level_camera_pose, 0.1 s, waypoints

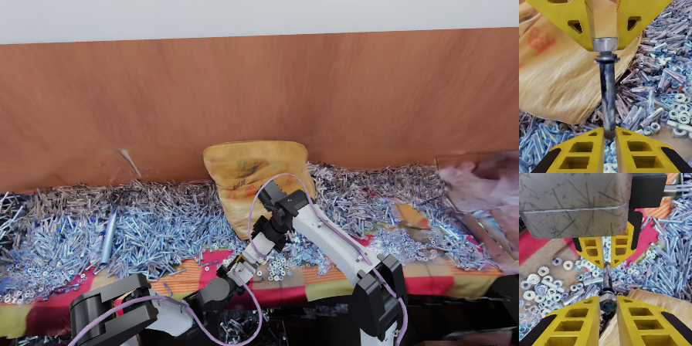R -2 704 358, -44 89 -5, -77 -36 52, 12. L -39 767 347, 47 20 86, 77 39 -51, 7. Camera 1189, 1 73 69, 100 -1 0
R500676340456589495423464552012 L490692337547520586577539449007

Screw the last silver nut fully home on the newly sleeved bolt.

R500676340455589496423464552000 L490691337546519586577538450000
